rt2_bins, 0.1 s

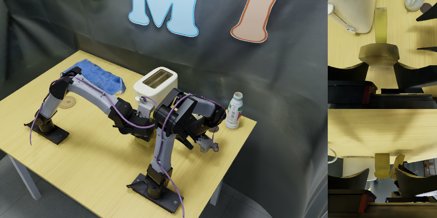R 279 -241 89, 0 59 -81, -100 2 1, 86. L 197 -119 81, 79 1 -61, 0 -100 -2, 76. Camera -506 -673 1065, 61 39 -69, 54 -84 0

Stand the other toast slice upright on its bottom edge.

0 128 128 128 128 128 128 0 129 128 126 129 128 129 40
